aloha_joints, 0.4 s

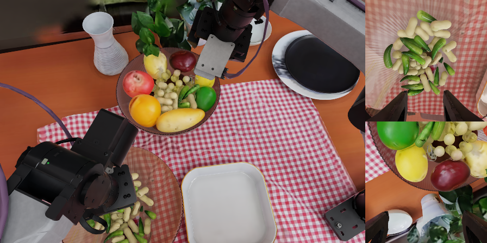R joints 24 126 135 -81 4 -114, 446 -215 213, 31 6 -95, 64 72 26, 70. L joints -51 114 105 -77 -4 -41, 260 103 160, 10 -1 -100, -16 -99 -1, 34. Camera 117 25 698, 38 -19 -91, -45 -89 0
[-0.882, 1.988, 1.831, -1.345, -0.068, -0.718, 0.38, 0.418, 2.204, 2.354, -1.410, 0.071, -1.982, 0.78]

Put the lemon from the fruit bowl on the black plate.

[-0.882, 1.988, 1.831, -1.345, -0.068, -0.718, 0.37, 0.426, 2.210, 2.354, -1.430, 0.074, -1.994, 0.79]
